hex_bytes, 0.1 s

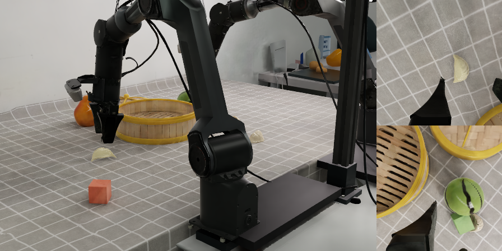R 18 309 1464, -36 93 7, 6 -5 100, 100. L -190 340 1084, -10 99 -5, -37 0 93, 70. Camera 401, 0 28 96, 100 0 0

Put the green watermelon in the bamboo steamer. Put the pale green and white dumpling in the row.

7F47F08698257ED8070008007FA85C80D7FE7D5620
